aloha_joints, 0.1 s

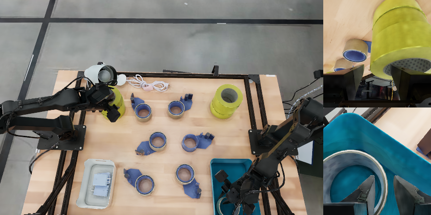R joints 56 89 33 4 9 12, -267 -233 52, -40 49 -77, 77 64 1, 21. L joints 24 52 34 -37 -10 -16, 121 248 138, 38 -43 -82, 75 67 0, 49. Camera -305 20 1040, 42 1 -91, 2 -100 0
[0.422, 0.913, 0.588, -0.654, -0.173, -0.280, 0.61, 0.972, 1.551, 0.577, 0.069, 0.162, 0.203, 0.26]

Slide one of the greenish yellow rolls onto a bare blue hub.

[0.422, 0.912, 0.587, -0.654, -0.174, -0.282, 0.09, 0.970, 1.465, 0.636, -0.072, 0.159, 0.202, 0.27]
